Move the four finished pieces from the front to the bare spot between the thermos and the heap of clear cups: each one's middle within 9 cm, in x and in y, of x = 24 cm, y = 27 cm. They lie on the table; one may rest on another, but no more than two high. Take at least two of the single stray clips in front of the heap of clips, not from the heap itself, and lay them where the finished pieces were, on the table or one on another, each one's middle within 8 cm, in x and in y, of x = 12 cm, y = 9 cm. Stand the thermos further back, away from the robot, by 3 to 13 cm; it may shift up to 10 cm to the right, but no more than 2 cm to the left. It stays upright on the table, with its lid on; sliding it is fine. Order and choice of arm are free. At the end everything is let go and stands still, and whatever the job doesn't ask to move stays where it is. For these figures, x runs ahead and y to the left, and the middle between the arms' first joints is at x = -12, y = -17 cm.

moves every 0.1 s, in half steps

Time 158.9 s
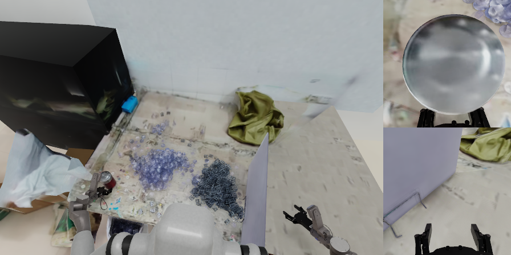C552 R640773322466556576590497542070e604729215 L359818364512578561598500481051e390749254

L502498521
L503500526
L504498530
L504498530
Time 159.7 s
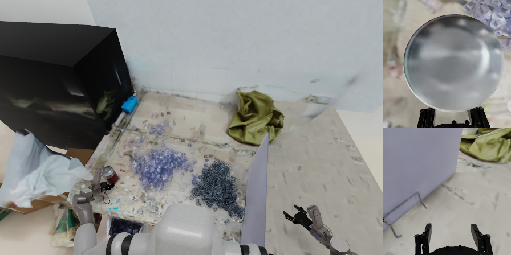C552 R640773322466556576590497542070e604729215 L361818372512579561598500481051e389750260

L495476480
L496474478
L496480484
L496480484
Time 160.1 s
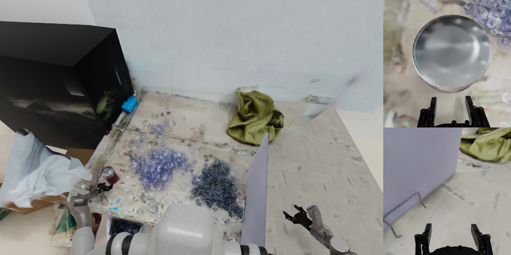C552 R640773322466556576590497542070e604729215 L360814369512579561598500481051e389748256

L499478481
L497474481
L497474481
L498482485
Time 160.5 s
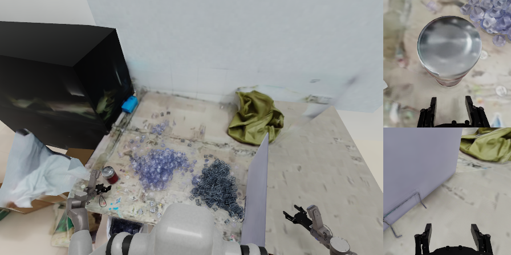C552 R640773322466556576590497542070e604729215 L360810365512579561598500481051e389747252

L498490491
L501496496
hold
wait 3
L515498500499510504500e494494498
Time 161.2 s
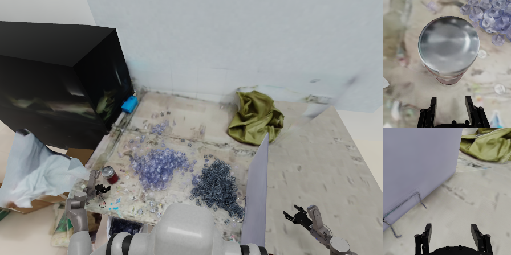C552 R640773322466556576590497542070e604729215 L360809364512579561598501480051e388746251

L555498495495530511500e486480492
L613504482490558520500e473462484
L670516456487582523500e467448478
L706530414482596520500e464440480
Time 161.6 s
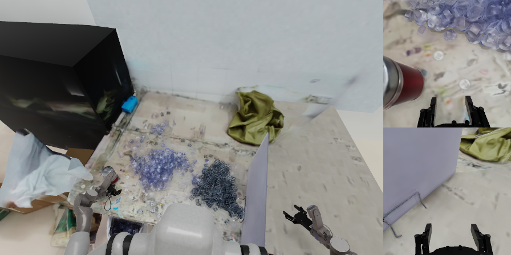C552 R640773322466556576590497542070e604729215 L385810359525584547579510440051e383739248

L718540374477600514500e465436484
L699538350477594508500e469440491
L657528355479576502500e476452497
L595514396485546500500e485468500
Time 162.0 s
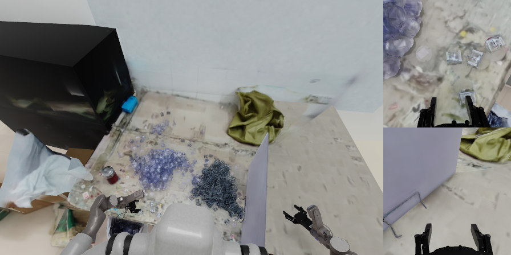C552 R640773322466556576590497542070e604729215 L421816333540590516533502406051e378729246

L538506454494520500500e494486500
L508502488498506499500
hold
hold
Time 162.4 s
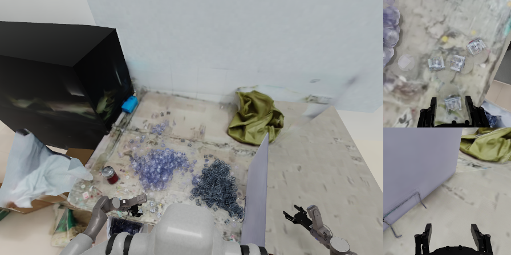C552 R640773322466556576590497542070e604729215 L424816329541590512527500404051e377728246

hold
L497510497500500500495
L497518495500500500495
L496522493499500502491
L497518495499500502491
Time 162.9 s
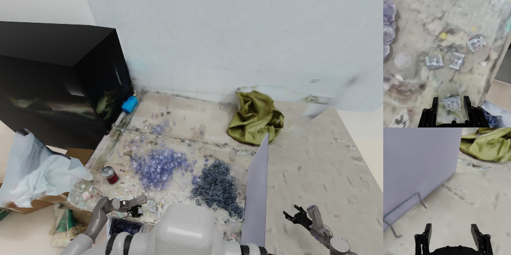C552 R640773322466556576590497542070e604729215 L423819328541591512527500404043e378728246

L497516495500500500491
L497516495500500500491
L497514495500500500491
L499508498500500500491
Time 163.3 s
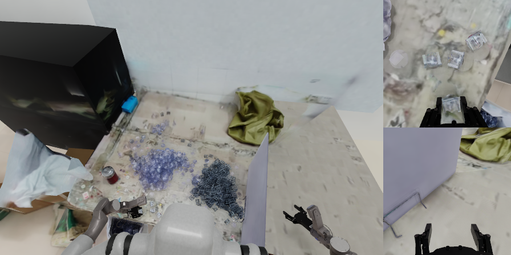C552 R640773322466556576590497542070e604729215 L423821327541590512527500404032e378729246

L498504499500500500491
L498504499500500500495
L498504499499500502495
L498504499499500502495
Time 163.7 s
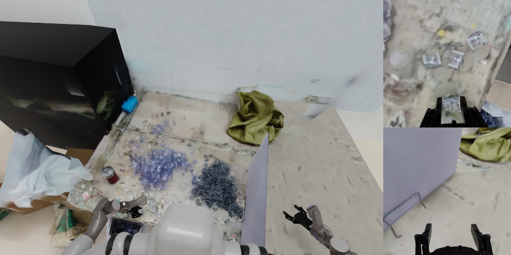C552 R640773322466556576590497542070e604729215 L423821327541590511527500404031e378729246

L498504499499500502506
L498492499
L498480499
L500470500
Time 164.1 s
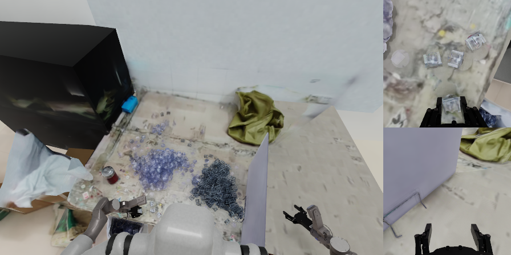C552 R640773322466556576590497542070e604729215 L423819327541591511527500404032e378728245

L500472500
L500486500
L500496500
hold
